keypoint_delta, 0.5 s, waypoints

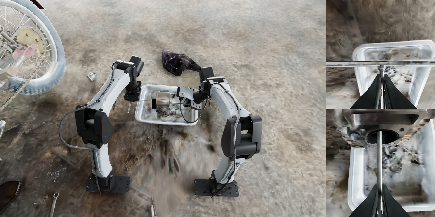R 106 726 455, -53 84 14, 11 -10 99, 7. L -146 707 479, 0 99 12, 10 -12 99, 7. Camera 884, -1 86 51, 100 1 0

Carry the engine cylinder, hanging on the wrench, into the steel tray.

R496514554495494520493492507 L491518548503497508505498521
